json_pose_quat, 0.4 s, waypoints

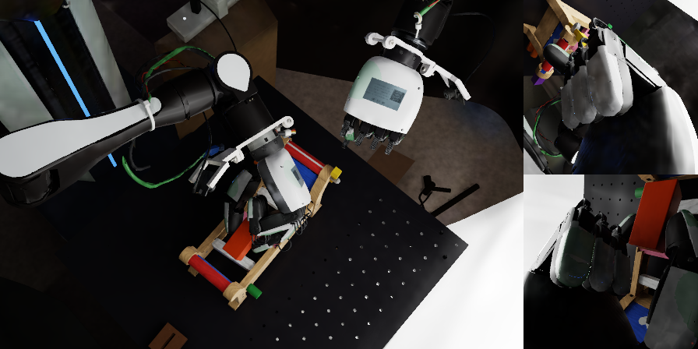R 456 -30 109, 1 -39 -92, -100 -6 1, 27, tips 38 98 70, 40 45 75, 24 75 5, 40 72 -8, 55 70 -19. L 472 211 170, -40 -5 -92, 35 -93 -10, 33, tips 17 -102 82, 18 -43 83, 14 -73 18, 31 -73 7, 48 -74 -3. Camera 647 -201 913, -28 30 -91, 73 68 0
{"right": {"position": [0.456, -0.030, 0.109], "rotation": [0.139, 0.715, -0.670, 0.140], "gripper": 0.027, "thumb": [0.038, 0.098, 0.070], "index": [0.040, 0.045, 0.075], "middle": [0.024, 0.075, 0.005], "ring": [0.040, 0.072, -0.008], "little": [0.055, 0.070, -0.019]}, "left": {"position": [0.472, 0.211, 0.170], "rotation": [0.012, -0.961, -0.185, 0.205], "gripper": 0.033, "thumb": [0.017, -0.102, 0.082], "index": [0.018, -0.043, 0.083], "middle": [0.014, -0.073, 0.018], "ring": [0.031, -0.073, 0.007], "little": [0.048, -0.074, -0.003]}}

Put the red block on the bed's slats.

{"right": {"position": [0.447, -0.028, 0.097], "rotation": [0.153, 0.718, -0.662, 0.152], "gripper": 0.000, "middle": [0.023, 0.075, 0.004], "little": [0.055, 0.070, -0.020]}, "left": {"position": [0.472, 0.212, 0.170], "rotation": [0.012, -0.961, -0.184, 0.206], "gripper": 0.037, "index": [0.018, -0.044, 0.082]}}
